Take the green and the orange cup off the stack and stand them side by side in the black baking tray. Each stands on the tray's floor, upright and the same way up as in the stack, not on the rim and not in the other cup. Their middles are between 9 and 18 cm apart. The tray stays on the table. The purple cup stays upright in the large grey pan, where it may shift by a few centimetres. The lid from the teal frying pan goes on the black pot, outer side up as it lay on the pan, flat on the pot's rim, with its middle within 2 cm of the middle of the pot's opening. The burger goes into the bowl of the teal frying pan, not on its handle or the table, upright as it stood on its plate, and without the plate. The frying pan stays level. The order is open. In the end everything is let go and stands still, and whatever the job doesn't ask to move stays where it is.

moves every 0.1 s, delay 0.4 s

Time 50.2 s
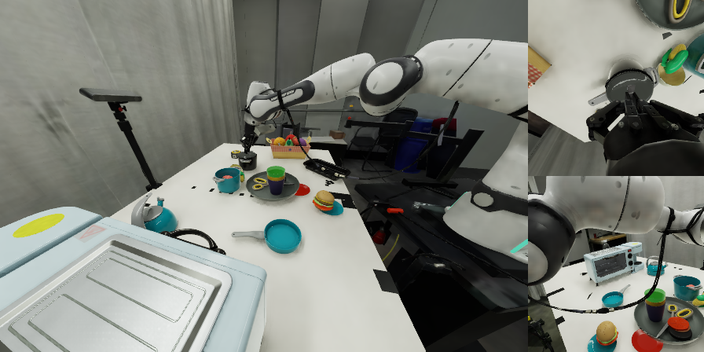C530 R476572448476596514441497419011e589497370

R503505503
R503505503
R503504503
R503504503
R503504503
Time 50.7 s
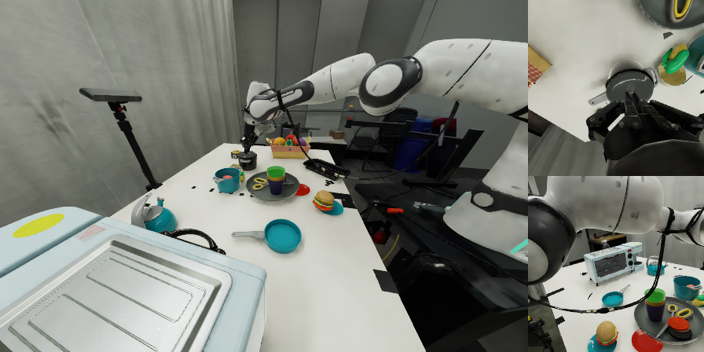C530 R476572448476596514441497419011e589497369

R503505503
R503504503
R503504503
R503504503
R503504503
R503504503
R503504502
R502504502
R502504501
R501504501
R501504501
R501504501e501498501
R501504500e501498501
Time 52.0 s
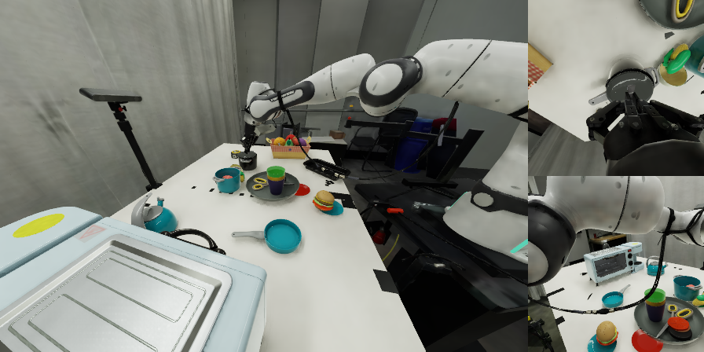C530 R477572449476596514441497419011e589497370

R501504500e501497501
R501504500
R502503498e502487502
R503501496e504479503
R503501495
R503501495
R504501495500501499531
R504501496500501499531
R504501497500501499529
R505501497500501499520
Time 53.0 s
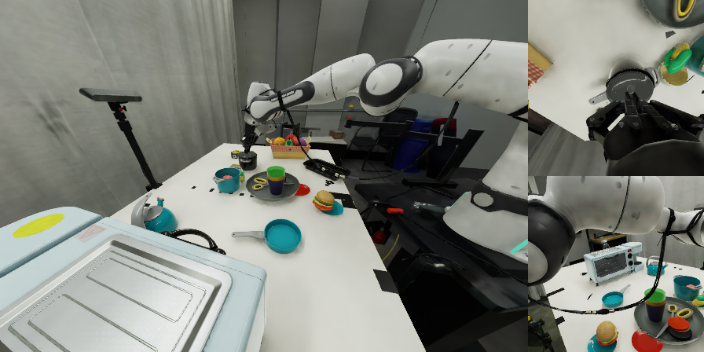C530 R476572449476596515441498419011e589497370

R505500498500501499510
R505499498
R505499499
R505499499
R504499498
